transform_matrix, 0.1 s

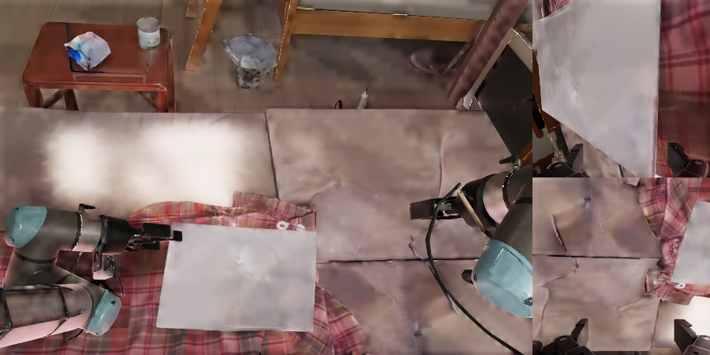R 376 -422 417, 47 1 -88, -3 100 0, 87. L 494 53 135, 19 -82 -54, 22 57 -79, 87. Camera -7 1 993, 62 -17 -77, -10 -99 13
right matrix: -0.881 -0.028 0.472 0.376 -0.026 1.000 0.011 -0.422 -0.472 -0.003 -0.882 0.417; gripper: 0.087
left matrix: -0.955 0.224 0.193 0.494 -0.030 0.575 -0.818 0.053 -0.294 -0.787 -0.542 0.135; gripper: 0.087

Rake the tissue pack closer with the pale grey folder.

left matrix: -0.956 0.221 0.191 0.493 -0.028 0.583 -0.812 0.051 -0.291 -0.782 -0.551 0.129; gripper: 0.088
